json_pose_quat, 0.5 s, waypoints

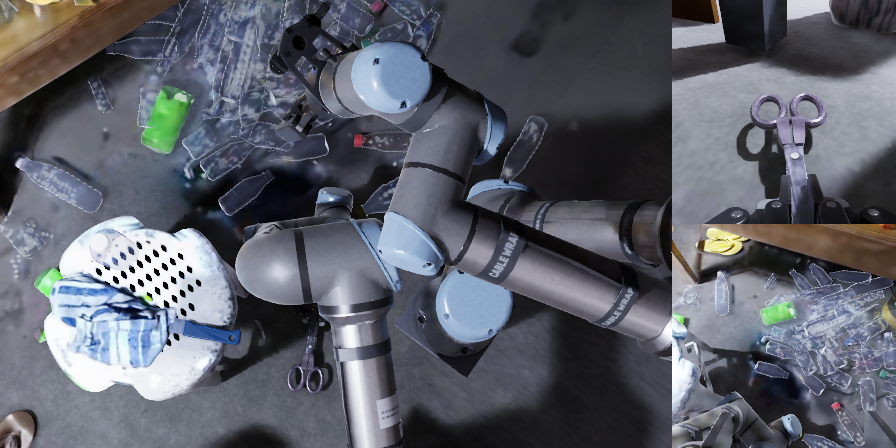R 375 -288 766, 44 0 -90, 1 -100 1, 88. L 216 -66 44, -38 78 -50, 90 44 1, 14. Camera 91 15 1844, 12 -17 -98, -80 -60 0
{"right": {"position": [0.375, -0.288, 0.766], "rotation": [0.003, 0.974, 0.006, 0.228], "gripper": 0.088}, "left": {"position": [0.216, -0.066, 0.044], "rotation": [0.423, -0.458, -0.735, -0.267], "gripper": 0.014}}

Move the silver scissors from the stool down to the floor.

{"left": {"position": [0.218, -0.046, 0.020], "rotation": [0.412, -0.498, -0.706, -0.289], "gripper": 0.000}}
